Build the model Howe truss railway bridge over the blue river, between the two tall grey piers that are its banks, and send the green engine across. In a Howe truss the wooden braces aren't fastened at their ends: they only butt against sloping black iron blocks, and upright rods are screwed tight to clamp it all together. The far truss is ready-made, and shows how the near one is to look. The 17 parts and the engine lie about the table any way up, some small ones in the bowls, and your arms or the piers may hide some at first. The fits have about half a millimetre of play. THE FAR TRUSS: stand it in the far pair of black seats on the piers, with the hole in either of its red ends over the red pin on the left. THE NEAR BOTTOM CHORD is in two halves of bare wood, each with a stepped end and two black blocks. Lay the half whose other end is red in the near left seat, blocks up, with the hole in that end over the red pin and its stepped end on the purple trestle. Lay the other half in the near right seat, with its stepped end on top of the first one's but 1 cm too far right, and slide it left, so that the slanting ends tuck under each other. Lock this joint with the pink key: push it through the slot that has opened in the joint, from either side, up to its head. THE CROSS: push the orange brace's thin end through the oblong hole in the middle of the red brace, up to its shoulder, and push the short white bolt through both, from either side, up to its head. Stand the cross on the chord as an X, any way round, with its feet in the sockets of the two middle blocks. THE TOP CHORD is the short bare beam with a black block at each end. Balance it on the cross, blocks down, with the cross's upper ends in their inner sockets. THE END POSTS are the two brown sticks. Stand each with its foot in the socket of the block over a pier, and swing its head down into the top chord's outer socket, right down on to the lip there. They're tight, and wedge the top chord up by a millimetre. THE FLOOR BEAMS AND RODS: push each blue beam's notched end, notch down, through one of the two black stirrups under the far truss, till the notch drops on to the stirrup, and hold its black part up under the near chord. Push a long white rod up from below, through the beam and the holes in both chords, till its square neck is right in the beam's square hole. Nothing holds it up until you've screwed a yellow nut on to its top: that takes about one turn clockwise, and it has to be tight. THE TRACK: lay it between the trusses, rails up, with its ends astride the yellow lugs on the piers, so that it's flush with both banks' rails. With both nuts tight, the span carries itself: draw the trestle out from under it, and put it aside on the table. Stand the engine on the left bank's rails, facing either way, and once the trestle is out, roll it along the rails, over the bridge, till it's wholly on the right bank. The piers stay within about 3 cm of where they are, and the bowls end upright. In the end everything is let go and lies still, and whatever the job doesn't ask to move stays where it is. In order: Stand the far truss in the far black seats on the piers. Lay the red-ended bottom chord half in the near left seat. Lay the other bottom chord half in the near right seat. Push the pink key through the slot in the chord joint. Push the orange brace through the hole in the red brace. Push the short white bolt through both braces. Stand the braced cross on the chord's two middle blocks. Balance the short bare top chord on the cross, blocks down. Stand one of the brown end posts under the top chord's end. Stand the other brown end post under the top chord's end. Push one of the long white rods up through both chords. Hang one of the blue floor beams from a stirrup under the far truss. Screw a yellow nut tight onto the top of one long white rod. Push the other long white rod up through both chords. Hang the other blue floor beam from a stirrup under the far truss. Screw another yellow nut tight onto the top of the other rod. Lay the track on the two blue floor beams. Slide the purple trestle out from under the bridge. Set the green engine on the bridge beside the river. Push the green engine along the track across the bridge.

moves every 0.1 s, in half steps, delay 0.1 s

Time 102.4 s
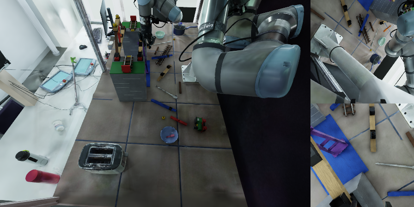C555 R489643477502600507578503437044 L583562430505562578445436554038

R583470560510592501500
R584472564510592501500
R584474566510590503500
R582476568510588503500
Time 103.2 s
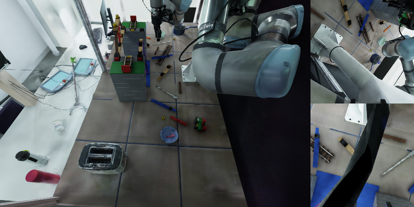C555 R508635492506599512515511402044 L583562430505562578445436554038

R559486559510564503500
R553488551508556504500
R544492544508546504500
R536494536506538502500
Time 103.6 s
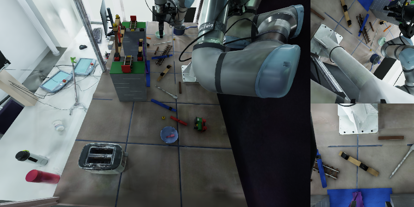C555 R514633499508599514489515402044 L583562430505562578445436554038

R527496527504526502500
R517500519504518502500
R511500511502510500500
R506502506
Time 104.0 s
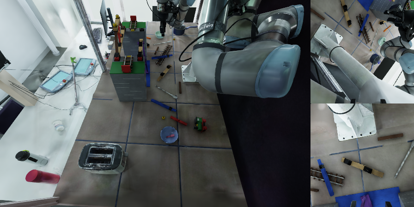C555 R517633502509599515479516403044 L583562430505562578445436554038

R504502504
R502502502
R502502502
hold
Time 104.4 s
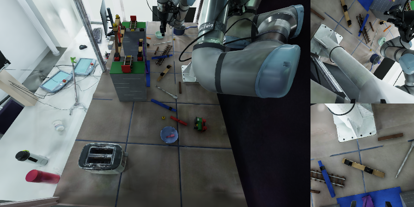C555 R518633502509598515478517404044 L583562430505562578445436554038

hold
R500504500
R500510500500504500500
R498522500502510502500
R496534500504518502500
R494550500504528504500
R492564502506536506500
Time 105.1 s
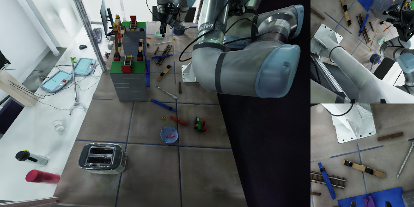C555 R518636503510598516473518405044 L583562430505562578445436554038

R492580502508544506500
R492594504510550507500
R492606506510556507500
R493618510513562509500
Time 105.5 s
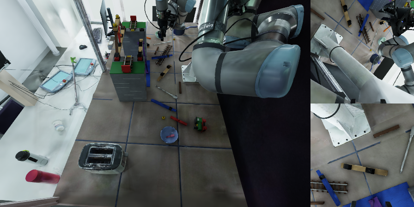C555 R517646503510598517455520413044 L583562430505562578445436554038

R495628514513568509500
R497636518515572511500
R499642520515576511500
R503648524517578513500
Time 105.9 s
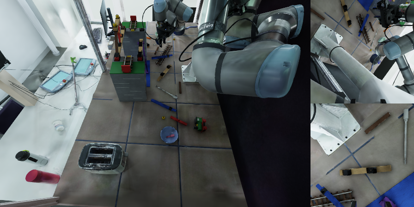C555 R517661505512597519432522431044 L583562430505562578445436554038

R508652528517580513500
R510656532519582515500
R514658535519582515500
R516658539519582515500
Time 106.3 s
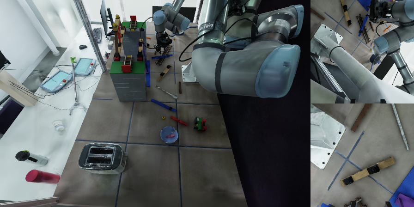C555 R518679508513597522411522459044 L583562430505562578445436554038

R520656543519582517500
R522652545519580517500
R525648547519580517500
R527642549519576517500
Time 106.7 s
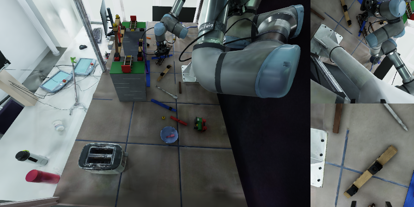C555 R520696513515596525402518489044 L583562430505562578445436554038

R527634549519572517500
R527626549517568517500
R527618549517564517500
R524606545515558515500
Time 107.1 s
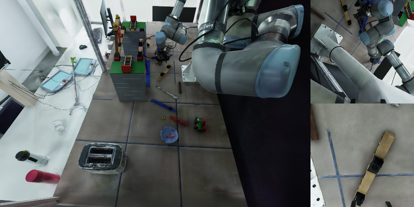C555 R524714519516595528403510524044 L583562430505562578445436554038

R524596543513552513500
R522582537511546511500
R518570533511538509500
R514556527509530510500
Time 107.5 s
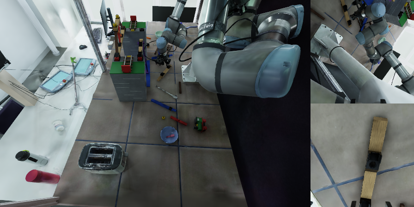C555 R526724524517594529409504542044 L583562430505562578445436554038

R509540520506522506500
R505526512504514504500
R502514506502508502500
R500508502
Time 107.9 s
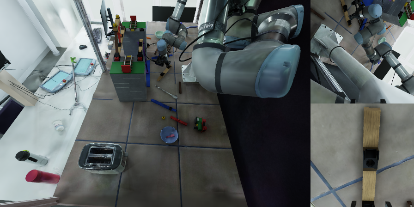C555 R528729526518594530415500552044 L583562430505562578445436554038

R500504500
hold
hold
hold
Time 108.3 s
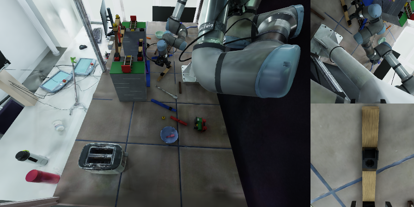C555 R528730527518594530415500553044 L583562430505562578445436554038

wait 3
R500510500500500502508
R500522502500500502508
R500534502500500502508
R500538504500500500508
R502542504
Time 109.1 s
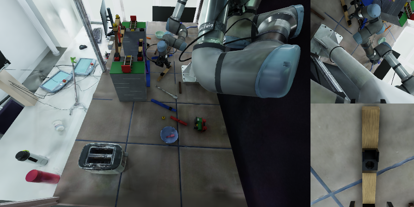C555 R528733527517594530415499553052 L583562430505562578445436554038

R502544504
R502546506
R502548506
R502550506500500502500
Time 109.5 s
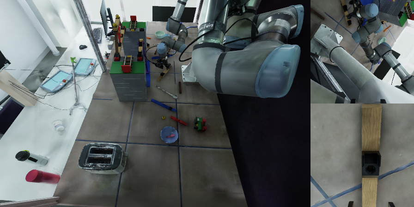C555 R528738527518594530415499552052 L583562430505562578445436554038

R502544504
R502544506
R502544508
R505544510
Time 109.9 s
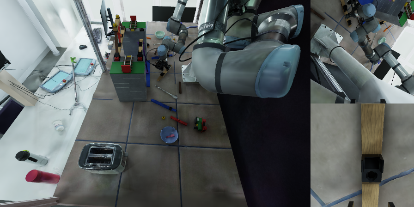C555 R529743527517594530415499552052 L583562430505562578445436554038

R505540510
R505540512
R507542514
R505534512
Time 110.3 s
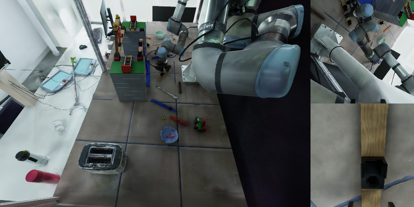C555 R529747528517594530415499552052 L583562430505562578445436554038

R505530512
R505528510
R502520508
R502514506
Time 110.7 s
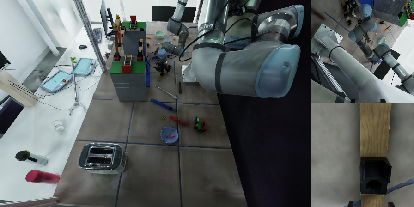C555 R530752530517594530415499552052 L583562430505562578445436554038

R502508504
R500504502
hold
hold
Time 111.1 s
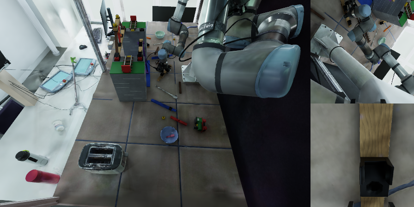C555 R530753530517594530415499552052 L583562430505562578445436554038

R500500500500500500460
R500500500498500500460
R500498500498500500460
hold
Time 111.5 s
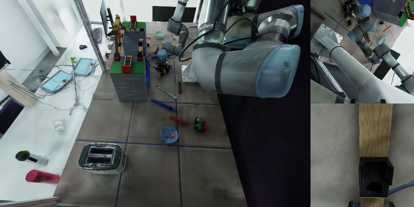C555 R530753530517594530415499552043 L583562430505562578445436554038

R500496498500500500460
R500498498500500500469
R500498498500500500469
R500498498500500500469
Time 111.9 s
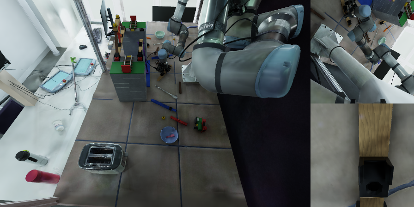C555 R530753530517594529415499552031 L583562430505562578445436554038

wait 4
R498488500
R500476502
R500478502
R498470502
R498464502
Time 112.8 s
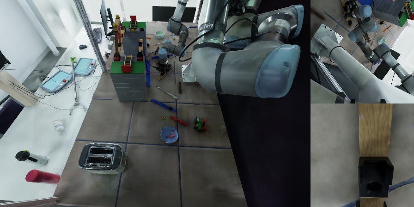C555 R530750530517594529415499553031 L583562430505562578445436554038

R498458500
R498454500
R498460500
R498458502
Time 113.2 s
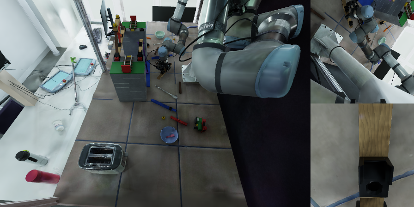C555 R530745530517594529415499553031 L583562430505562578445436554038

R498458502
R498456502
R498458502
R498468500
